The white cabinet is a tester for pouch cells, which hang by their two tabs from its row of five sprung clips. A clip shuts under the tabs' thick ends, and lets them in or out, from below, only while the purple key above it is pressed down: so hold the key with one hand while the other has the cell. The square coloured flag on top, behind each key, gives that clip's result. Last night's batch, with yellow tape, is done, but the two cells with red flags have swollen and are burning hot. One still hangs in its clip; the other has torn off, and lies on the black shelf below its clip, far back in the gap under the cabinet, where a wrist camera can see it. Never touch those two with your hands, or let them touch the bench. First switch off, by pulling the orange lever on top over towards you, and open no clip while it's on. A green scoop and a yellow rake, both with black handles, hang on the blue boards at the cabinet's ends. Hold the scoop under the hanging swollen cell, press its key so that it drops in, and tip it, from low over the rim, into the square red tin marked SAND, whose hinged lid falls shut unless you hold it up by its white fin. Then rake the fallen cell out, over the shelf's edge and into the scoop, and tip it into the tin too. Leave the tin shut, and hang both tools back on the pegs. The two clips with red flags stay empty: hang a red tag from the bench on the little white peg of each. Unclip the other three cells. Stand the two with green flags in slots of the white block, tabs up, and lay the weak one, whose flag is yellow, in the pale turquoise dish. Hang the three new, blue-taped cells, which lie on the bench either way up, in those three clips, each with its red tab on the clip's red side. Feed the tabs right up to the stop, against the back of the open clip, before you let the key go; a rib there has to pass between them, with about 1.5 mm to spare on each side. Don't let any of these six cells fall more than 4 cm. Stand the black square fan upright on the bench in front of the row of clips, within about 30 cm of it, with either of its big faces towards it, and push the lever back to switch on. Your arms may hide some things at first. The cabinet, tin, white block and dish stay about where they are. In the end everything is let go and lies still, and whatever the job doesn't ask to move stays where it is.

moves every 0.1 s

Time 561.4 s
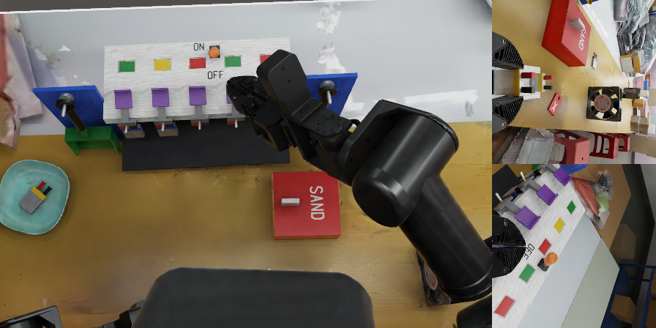C574 R494707337444557560573500569000e584687246 L491758255587540530532500405033e389668215

hold
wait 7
L501504501
L501508501
L502506500
L501502500
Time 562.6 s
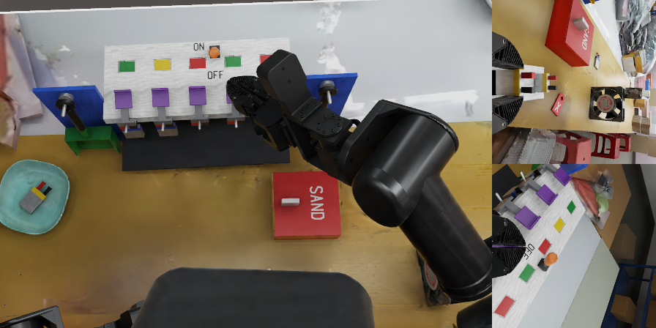C574 R494707337444557560573500569000e584687246 L491761255586541530532501405034e390670215

L501502500
L501504500
L501505500
L501505500
L501505500
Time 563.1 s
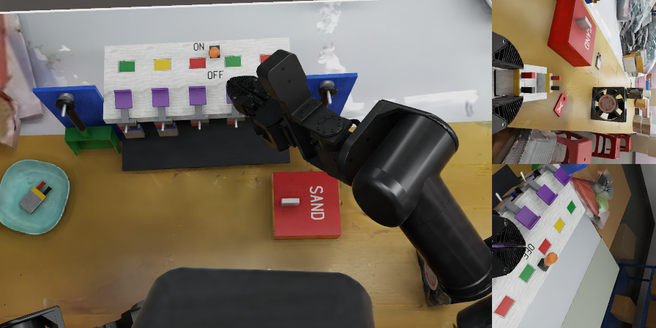C574 R494707337444557560573500569000e584687246 L491763255586541530532501405034e392671215

L501505500
L501505500
L501506500
L501507500
L501508500
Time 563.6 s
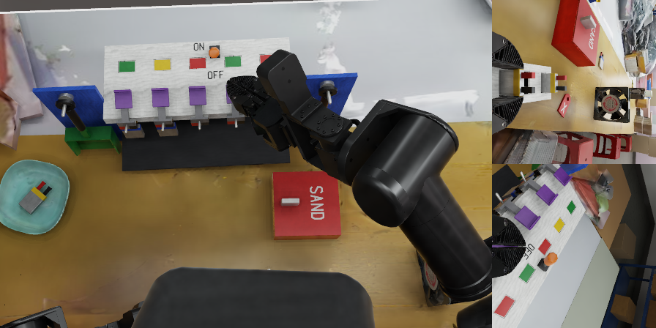C574 R494707337444557560573500569000e584687246 L491766255586541530532501405034e393673215

L501505500
L501502500
hold
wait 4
L500500500500500500514
L500500500500500500513
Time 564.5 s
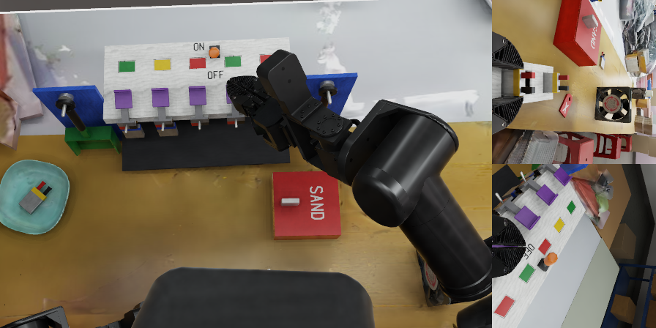C574 R494707337444557560573500569000e584687246 L491767255586540530532501405037e394674215

L500500500500500500511
L500500500500500500505
hold
hold
hold
L496498498
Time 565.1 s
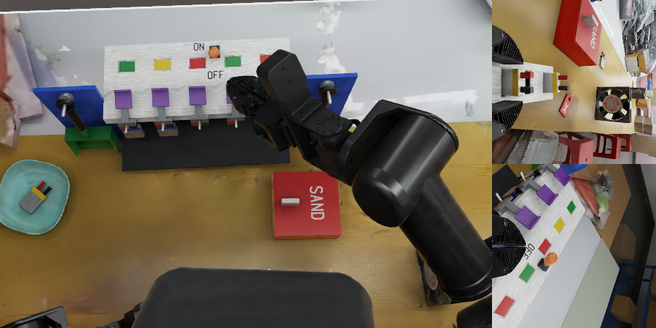C574 R494707337444557560573500569000e584687246 L491766255587540530532501405045e394674215

L492496497
L490495495
L491493496
L492489497
L493485498
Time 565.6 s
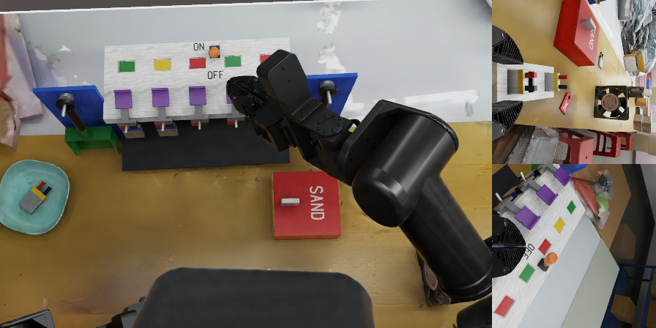C574 R494707337444557560573500569000e584687246 L487763253587541529532501405045e391670215

L495482498
L496480498
L498487499
L499496500
hold
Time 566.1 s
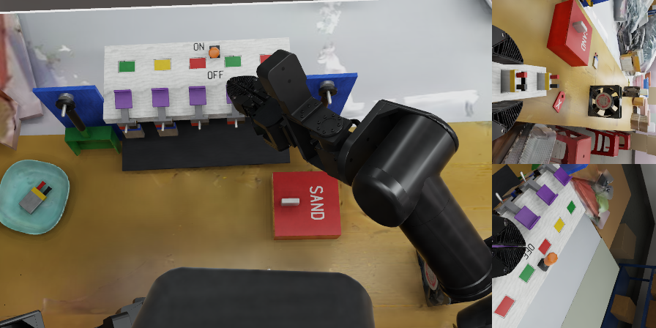C574 R494707337444557560573500569000e586686247 L485757253587540529532501405045e387665214

hold
R508499509501501498500e505496507
R531496533503506496500e518486519
R562486564506512493500e534471532
R591471586508519491500e544458538
R605454592509522493500e545451535
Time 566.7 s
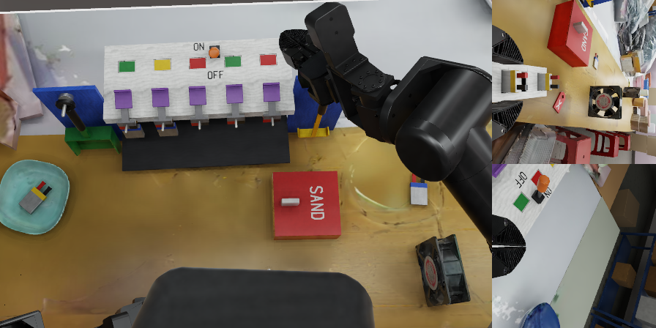C574 R521700361461557572584490554000e598676256 L485757253587540530532501405045e387665214

R599447578509521495500e538454525
R570458550507516497500e524468514
R530479521503507499500e510486506
R506496504
hold
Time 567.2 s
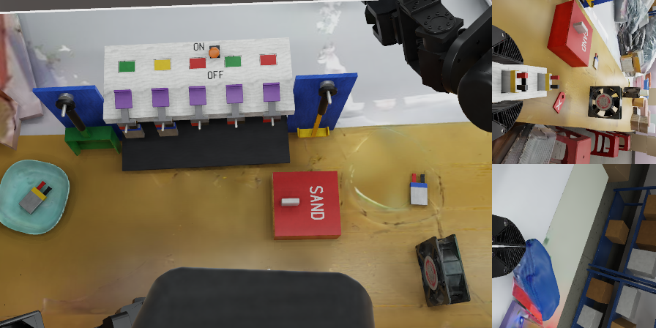C574 R544687377476553582591483538000e607664262 L485757253586540530532501405045e387665214

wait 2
R502508499498500500500e500500500
R507528495492502500500e500500500
R514555488484504499500e500499501
R522578478477506498500e500499501
R531591467473508497500e501498501
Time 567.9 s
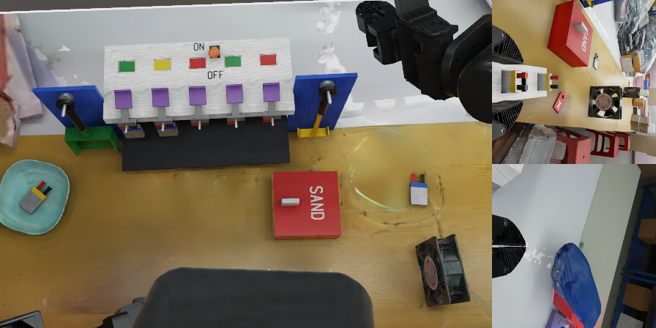C574 R550710370480571567593493535000e607664262 L485757253586540530532501405045e387665214

R539598454469510496500e501498501
R545598442466512495500e500498502
R549591433466513495500e500498502
R552579427467514495500e501498501
R553565425468514494500e501498501
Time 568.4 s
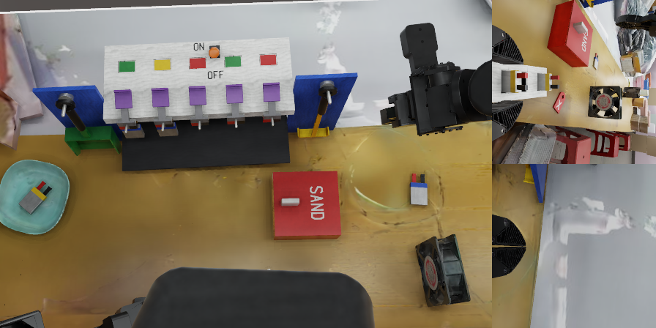C574 R570754337493598519599505514000e608663262 L485757253586540530532501405045e387665214

R549549430472514494500e500499502
R544535438476513495500e501499501
R538525447480511496500e501499500
R529516462486509496500e501499500
R517508478492505497500e501499500
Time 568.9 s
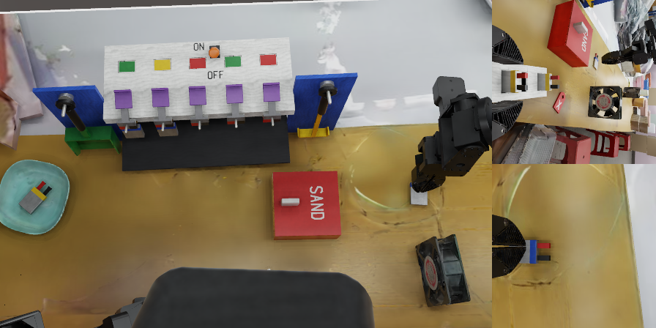C574 R587768310498599484600501493000e608662263 L485757253586540530532501405045e387665214

R508503491497502499500e501499500
R503501498
hold
hold
hold
R501502499500499499540
